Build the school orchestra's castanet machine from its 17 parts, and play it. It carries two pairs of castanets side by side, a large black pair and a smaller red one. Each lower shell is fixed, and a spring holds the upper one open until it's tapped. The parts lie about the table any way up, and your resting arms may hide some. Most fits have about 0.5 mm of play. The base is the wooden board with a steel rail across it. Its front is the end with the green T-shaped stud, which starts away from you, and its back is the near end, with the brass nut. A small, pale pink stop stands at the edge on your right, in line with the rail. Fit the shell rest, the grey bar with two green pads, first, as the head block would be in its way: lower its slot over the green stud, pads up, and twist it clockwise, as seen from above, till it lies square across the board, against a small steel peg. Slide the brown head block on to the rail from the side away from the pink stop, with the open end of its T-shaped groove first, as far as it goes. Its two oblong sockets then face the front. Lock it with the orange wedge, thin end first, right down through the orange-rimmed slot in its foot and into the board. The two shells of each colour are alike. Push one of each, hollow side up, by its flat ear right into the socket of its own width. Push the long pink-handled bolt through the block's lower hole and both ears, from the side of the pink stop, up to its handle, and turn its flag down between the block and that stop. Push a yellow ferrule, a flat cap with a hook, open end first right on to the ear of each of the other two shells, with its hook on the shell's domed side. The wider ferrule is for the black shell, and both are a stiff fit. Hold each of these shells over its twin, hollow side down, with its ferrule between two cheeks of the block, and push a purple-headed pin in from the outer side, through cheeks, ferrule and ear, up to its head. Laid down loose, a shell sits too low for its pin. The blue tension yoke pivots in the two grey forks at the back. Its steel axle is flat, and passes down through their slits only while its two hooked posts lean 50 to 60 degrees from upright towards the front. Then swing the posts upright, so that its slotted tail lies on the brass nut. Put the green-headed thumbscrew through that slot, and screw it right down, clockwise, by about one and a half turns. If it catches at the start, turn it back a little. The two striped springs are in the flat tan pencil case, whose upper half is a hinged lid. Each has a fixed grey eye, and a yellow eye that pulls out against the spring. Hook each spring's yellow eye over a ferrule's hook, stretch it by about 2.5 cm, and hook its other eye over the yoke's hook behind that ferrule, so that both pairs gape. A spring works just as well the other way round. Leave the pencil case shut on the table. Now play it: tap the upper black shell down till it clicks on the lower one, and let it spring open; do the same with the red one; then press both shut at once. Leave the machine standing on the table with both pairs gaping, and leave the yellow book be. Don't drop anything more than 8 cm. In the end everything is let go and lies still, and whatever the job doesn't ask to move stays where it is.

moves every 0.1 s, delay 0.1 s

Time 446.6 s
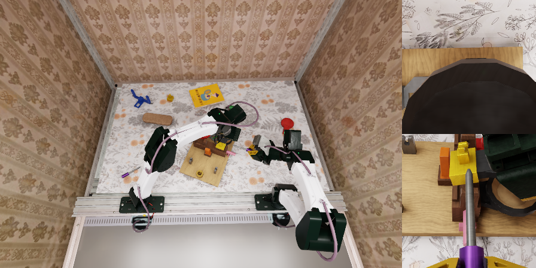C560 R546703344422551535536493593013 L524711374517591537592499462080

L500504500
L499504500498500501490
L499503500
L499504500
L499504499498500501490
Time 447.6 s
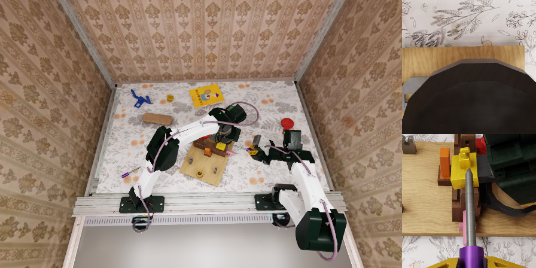C560 R546703344422551535536493593013 L524713375516592535592499461080

L499505499
L499504499498500501490
L499503499
L499502499
hold
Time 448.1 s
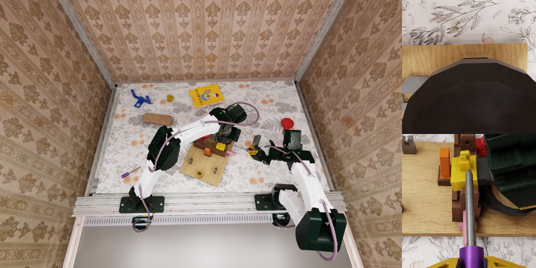C560 R546703344422551535536493593013 L524714375515593533592499461080

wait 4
R502502500501500500490 L499502500
R504503499502500500490 L499502500499499501490
R509508499504500498490 L499503500
R513512498506500497490 L500504500498500501490
R517518496507500496490 L499505500
R518523493507499496490 L499505500497500501490
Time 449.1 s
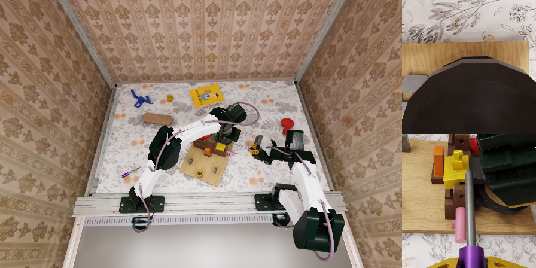C560 R548703345423551538537487592013 L524715375514594532592499461080

R517527491507498495490 L499506499497500501490
R516527490507497495490 L500506499497500501490
R514526490507497496490 L499506498497500502490
R512527490505497497490 L499506498497500502490
R503526491502497499490 L499505499497500502490
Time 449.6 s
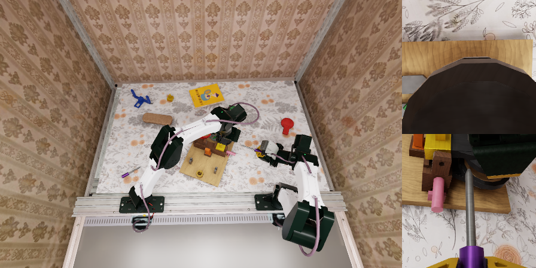C560 R557708346427550546538473589013 L524717375513595529592499462080

R495524492499496501490 L499505499
R487521495496497503490 L499504498
R482519500494498504490 L499503498
R481518503492500505490 L499502498
R485516506491503504490 L499502498
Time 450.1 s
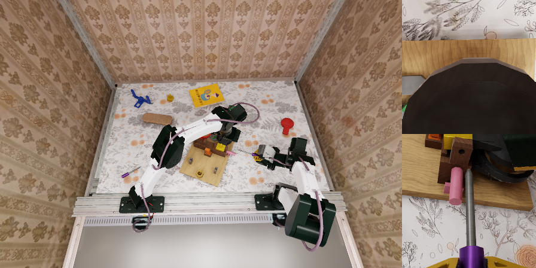C560 R553714343423550540533477592013 L524718375512596527592499462080

R491515508492505503490 L499502498
R494516508492505502490 L499502498
R496517506493505501490 L499502498
R496516505493504500490 L499502498
R496516504494504500490 L499502498
